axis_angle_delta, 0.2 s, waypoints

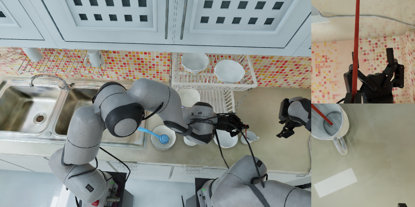R 328 -648 169, -1 12 -99, 90 -43 -6, 88. L 300 -433 242, -1 -97 -23, 100 -3 8, 5. Camera -114 -17 1105, 52 5 -85, 7 -100 -2

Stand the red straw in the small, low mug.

right position: 0.0 0.0 0.0; rotation: -0.91 0.07 0.42 0.1
left position: 0.5 -0.9 -0.6; rotation: -0.89 -0.04 0.45 2.1; gripper: 0.0
